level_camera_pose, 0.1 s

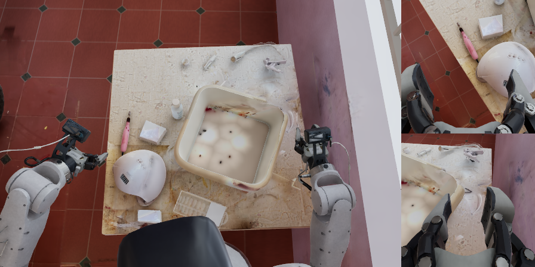R 323 994 398, -14 25 96, 99 -1 15, 41. L -336 958 334, 32 64 70, 86 10 -49, 102. Camera 1206, -1 93 36, 100 1 0
R581749349486525596599499515041 L416740333532564570586510451102

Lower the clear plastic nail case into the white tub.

R584747350491524597600501509040 L422741330537567564580512442102
